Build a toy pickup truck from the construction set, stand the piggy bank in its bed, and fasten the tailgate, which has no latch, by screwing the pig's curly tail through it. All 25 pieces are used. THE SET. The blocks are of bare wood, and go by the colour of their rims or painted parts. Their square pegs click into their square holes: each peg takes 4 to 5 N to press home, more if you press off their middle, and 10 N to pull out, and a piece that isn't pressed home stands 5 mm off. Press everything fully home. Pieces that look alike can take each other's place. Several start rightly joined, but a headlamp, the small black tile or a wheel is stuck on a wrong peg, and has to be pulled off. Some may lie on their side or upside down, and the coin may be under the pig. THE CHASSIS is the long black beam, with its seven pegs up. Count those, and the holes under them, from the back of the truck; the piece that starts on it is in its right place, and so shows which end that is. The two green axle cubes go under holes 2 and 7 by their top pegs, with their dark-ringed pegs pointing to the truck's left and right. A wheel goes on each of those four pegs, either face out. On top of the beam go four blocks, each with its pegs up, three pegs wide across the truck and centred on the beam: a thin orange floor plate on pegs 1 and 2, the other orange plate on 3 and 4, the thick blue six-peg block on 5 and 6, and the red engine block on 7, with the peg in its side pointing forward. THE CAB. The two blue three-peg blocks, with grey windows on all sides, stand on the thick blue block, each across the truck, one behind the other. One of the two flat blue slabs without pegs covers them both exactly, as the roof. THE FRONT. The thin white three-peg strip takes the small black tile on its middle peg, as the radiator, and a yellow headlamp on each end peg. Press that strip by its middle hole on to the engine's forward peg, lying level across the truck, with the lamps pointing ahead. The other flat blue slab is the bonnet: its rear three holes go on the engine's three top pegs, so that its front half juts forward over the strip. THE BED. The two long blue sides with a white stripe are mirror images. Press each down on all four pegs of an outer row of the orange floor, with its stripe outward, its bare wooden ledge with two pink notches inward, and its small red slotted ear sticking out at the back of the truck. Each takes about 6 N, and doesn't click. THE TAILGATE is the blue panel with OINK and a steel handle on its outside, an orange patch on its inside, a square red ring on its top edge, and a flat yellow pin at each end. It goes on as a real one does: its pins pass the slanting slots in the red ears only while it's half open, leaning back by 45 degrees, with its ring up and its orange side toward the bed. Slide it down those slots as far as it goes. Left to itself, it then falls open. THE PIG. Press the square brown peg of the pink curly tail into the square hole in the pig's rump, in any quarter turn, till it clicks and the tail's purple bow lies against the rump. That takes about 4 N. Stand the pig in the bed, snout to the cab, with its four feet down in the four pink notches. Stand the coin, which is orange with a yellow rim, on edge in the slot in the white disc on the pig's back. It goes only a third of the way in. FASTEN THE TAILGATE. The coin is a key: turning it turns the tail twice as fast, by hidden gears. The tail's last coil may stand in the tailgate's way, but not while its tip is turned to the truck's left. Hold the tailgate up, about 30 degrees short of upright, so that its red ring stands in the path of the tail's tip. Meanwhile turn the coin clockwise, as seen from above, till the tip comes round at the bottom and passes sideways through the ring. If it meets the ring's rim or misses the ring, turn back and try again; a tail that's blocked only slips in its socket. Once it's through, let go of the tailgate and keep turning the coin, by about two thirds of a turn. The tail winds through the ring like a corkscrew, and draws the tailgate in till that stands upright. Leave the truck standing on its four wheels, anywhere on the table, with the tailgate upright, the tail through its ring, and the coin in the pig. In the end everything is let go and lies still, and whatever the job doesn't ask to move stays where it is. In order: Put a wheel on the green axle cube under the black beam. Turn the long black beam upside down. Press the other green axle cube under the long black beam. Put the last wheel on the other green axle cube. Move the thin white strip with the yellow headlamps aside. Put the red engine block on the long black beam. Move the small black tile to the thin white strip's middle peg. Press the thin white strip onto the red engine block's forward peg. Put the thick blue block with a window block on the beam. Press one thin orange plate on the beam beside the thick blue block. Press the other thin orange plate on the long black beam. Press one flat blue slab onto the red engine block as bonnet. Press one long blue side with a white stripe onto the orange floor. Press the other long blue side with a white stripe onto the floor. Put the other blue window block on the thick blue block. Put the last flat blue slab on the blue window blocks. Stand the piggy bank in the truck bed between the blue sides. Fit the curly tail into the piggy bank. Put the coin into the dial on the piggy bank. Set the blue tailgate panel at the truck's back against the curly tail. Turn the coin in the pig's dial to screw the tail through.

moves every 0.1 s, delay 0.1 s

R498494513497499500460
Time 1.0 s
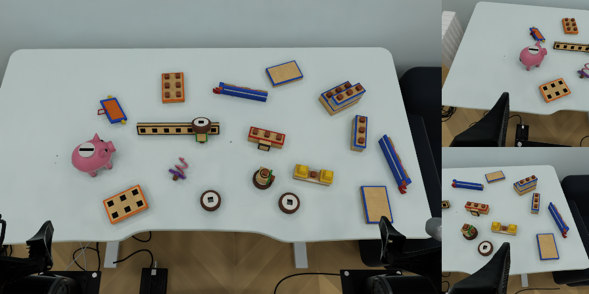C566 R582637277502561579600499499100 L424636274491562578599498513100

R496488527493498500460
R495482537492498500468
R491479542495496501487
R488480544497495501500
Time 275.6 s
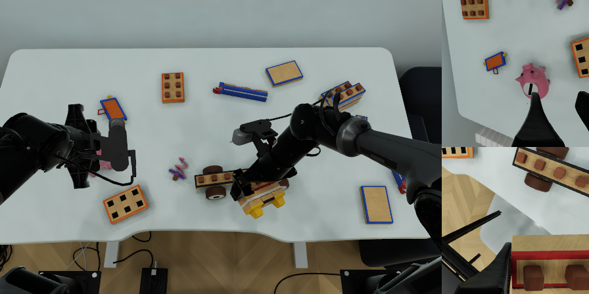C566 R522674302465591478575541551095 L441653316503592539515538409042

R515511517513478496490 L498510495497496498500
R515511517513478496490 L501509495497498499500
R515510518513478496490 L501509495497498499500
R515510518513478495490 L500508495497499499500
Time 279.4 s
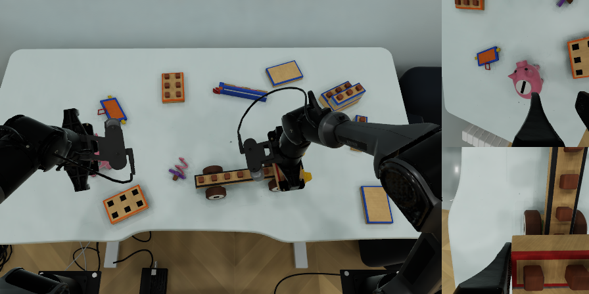C566 R542690320499600497483502599095 L441655315504593537519536409042

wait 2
R500503503
R500505505
R499505506
R499503504
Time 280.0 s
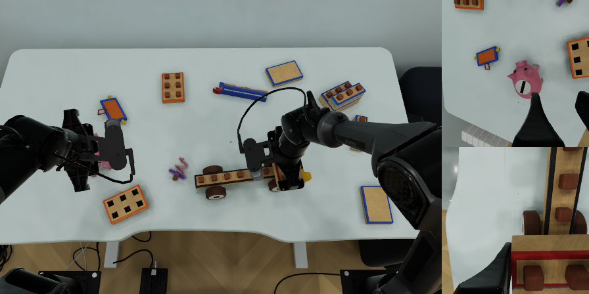C566 R542692321500600497484503599095 L441655315504593537519535408042

R500501503
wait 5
R500501500500500501490
R500503500
R500504500
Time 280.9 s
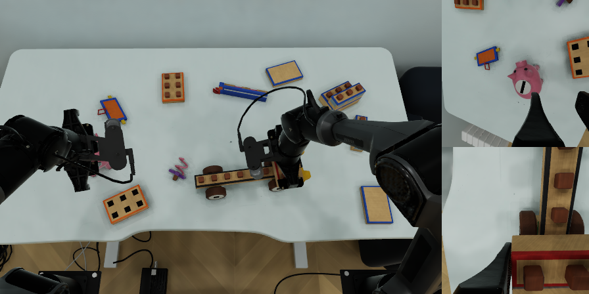C566 R542692322499600498484502599095 L441655315504593537519535408042

R500505499500500501490
R499504499
R499503498
R500503498
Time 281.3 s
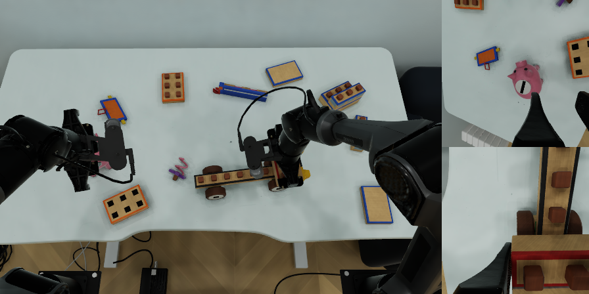C566 R542692322499600499484501599095 L441655315504593537519535408042

R500503497
R500503497
R500503497
R500503497
R500503497
R500503498
R500499499
R500494500
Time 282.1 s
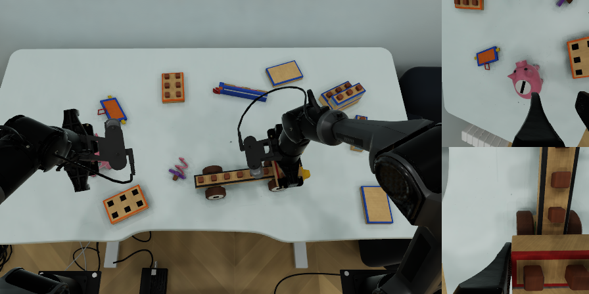C566 R542692322498600499484501599095 L441655315504593537519535408042

R499494498
R498495495
R498495496
R498495497
R499496497
R499496497
R499496497
R499496496
R499496496
R499496497
R499497497
R499497498
R499497498
R499497498
R499497498
R499497498
R499497498
R499498497
R499499497
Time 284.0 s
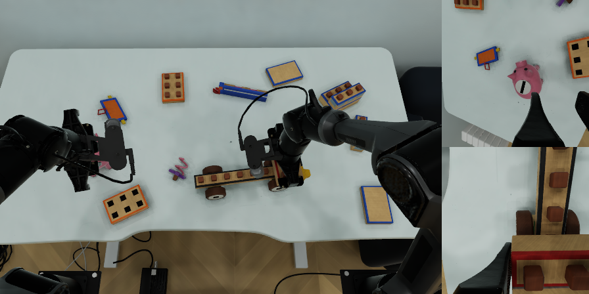C566 R542691323498600499484500599095 L441655315504593537519535408042

R499500498
R500500498
R500500498
R500500498
R500500498
R500500498
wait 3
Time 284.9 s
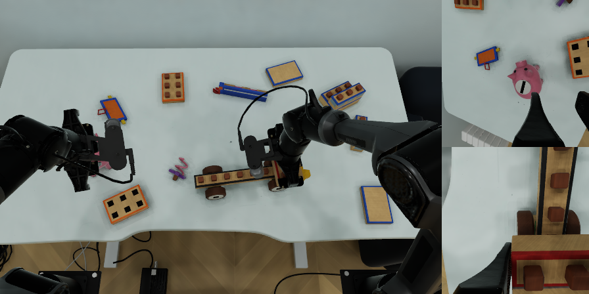C566 R542691322498600499484501599095 L441655315504593537519535408042

hold
R500501499
R499502498
R499502498
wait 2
R499500502
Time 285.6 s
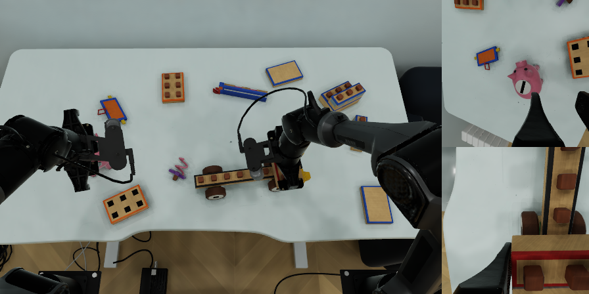C566 R542692321498600498484502599095 L441655315504593537519535408042

R499500503
R499500502
R499500502
R499500502
R499500502
R500500502
hold
R500500502
R499500503
R500500503
R500500503
R499500503
R499500503
R499500503
R499500503
R499500503
R499500503
R500500502
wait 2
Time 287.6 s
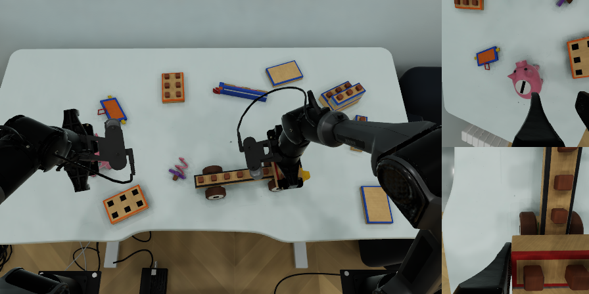C566 R542691321498600498484501599095 L441655315504593537519535408042

hold
R500502500
R500504500
R500506501
R500507501
R500505501
R500503501
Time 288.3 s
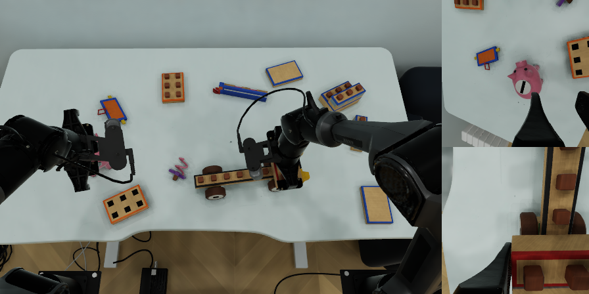C566 R541693321498600498484502599095 L441655315504593537519535408042

hold
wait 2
R500502499499500499490
R501503498
R503506496498500498490
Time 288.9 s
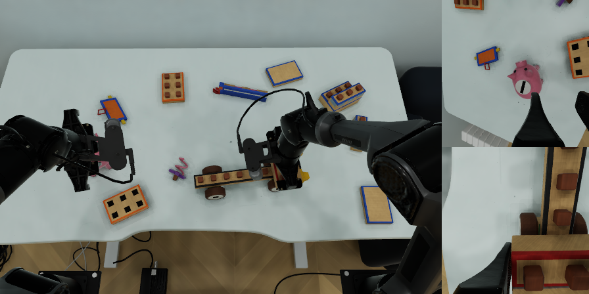C566 R541693321499600498484502599095 L441655315504593537519535408042

R504508495
R505510493497500498490
R505512492497500498490
R507514490496499497490
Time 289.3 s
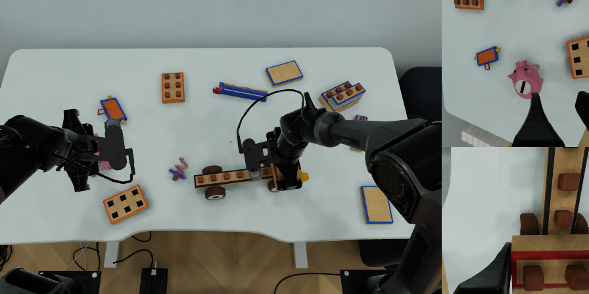C566 R542695321499600497484502599095 L441655315504593537519535408042

R508516488495499497490
R509516486495499496490
R509517485494499496490
R510519483494500496490
R512522480492499495490
R513524478492499495490
R515526476491499494490
R500500500500500500490
R500500500
R502503497
R502504496
R502503497499500499514
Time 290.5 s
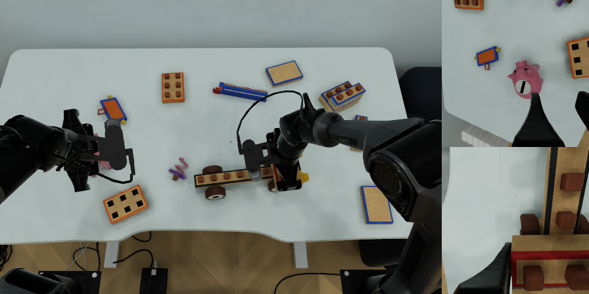C566 R542695321499600497484503599095 L441655315504593537519535408042

R502501498499500499505
R502501498
R502501497
R502501498
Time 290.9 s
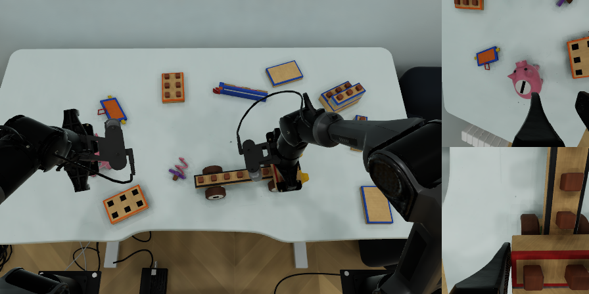C566 R542695321499600497484503599099 L441655315504593537519535408042

R501501498
R501501498
R502501498
R502501498
R501501498
R501501498
R502502498
R502501498
R502501498
R502502498
R502501498
R502501498
R501501498
R501501498
R502501498
R501501498
R501501498
R502501498
R502501498
R501501498
R501501498
R502501498
R501488498
R501474498
R503460507500498499500
R505454515501497498500
R510463526502495497500
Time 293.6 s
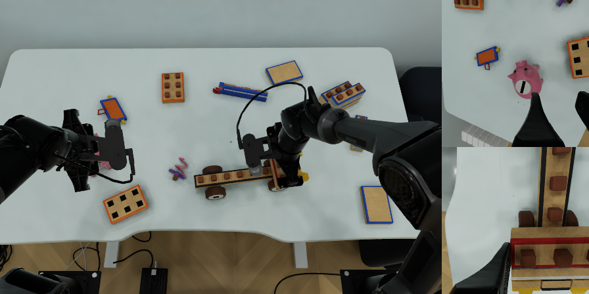C566 R541686323499600497484502599099 L441655315504593537519535408042

R516473535503493496500
R519483533502492495500
R522491533501491494500
R524496533500491494500
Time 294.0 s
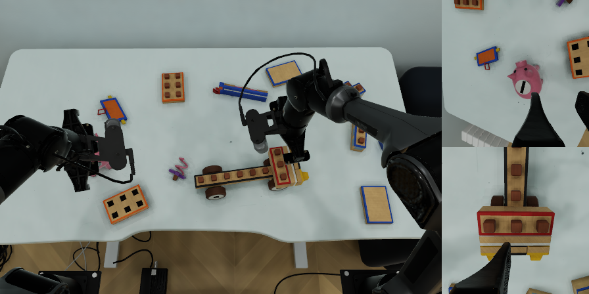C566 R544678336501600502478498597099 L441655315504593537519535408042

R524499532500492494500
R527501532501492494486
R529502533501492493486
R528503530500492493493
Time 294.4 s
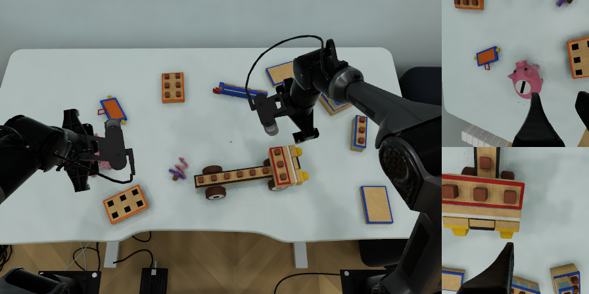C566 R549677346504600505471497596089 L441655315504593537519535408042

R530505530500493493500
R532506529500493492500
R532507527500493493500
R534509526499493492500
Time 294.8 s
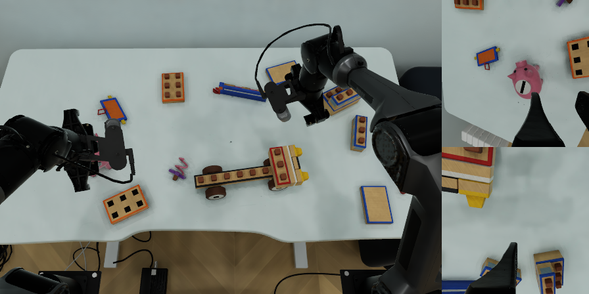C566 R558679359510599508463496593086 L441655315504593537519535408042

R536511526499493492500
R535511524499494493500
R536514522499494493500
R536515520499494493500
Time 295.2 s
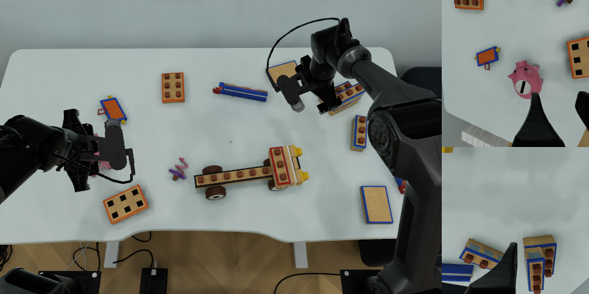C566 R566682367515598510458497591086 L441655315504593537519535408042

R534515518499495493500
R525511511499496495500
R520512508499497496500
R517512506499497496500
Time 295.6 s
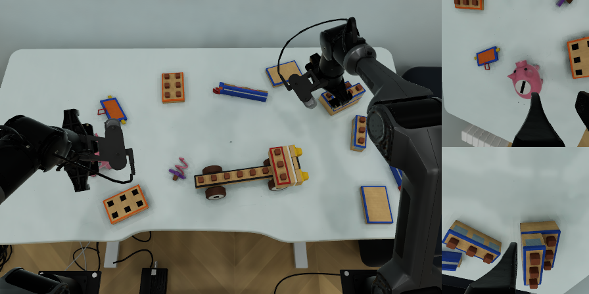C566 R575687373519598510454500589086 L441655315504593537519535408042

R516513506499497497500
R515512505499498497500
R513509505500498497500
R512507505500498497500
